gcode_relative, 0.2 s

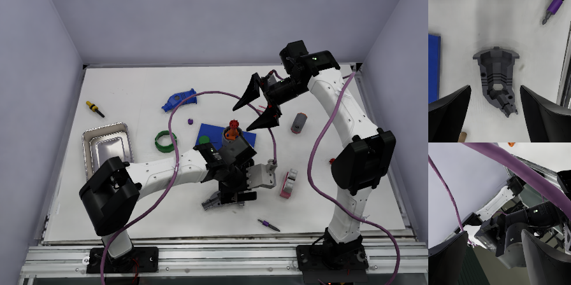R 311 -43 293, -15 85 -50, -41 -51 -75, 70. L 184 -27 82, 2 -47 -88, -100 0 -2, 65. Camera -155 47 969, 50 -1 -87, -1 -100 1

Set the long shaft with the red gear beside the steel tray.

T1 G91 G1 X0.0 Y0.0 Z0.0 A0.0 B0.0 C0.0 S71.0
T2 G91 G1 X0.4 Y-0.2 Z0.6 A-0.1 B-0.1 C0.0 S65.2
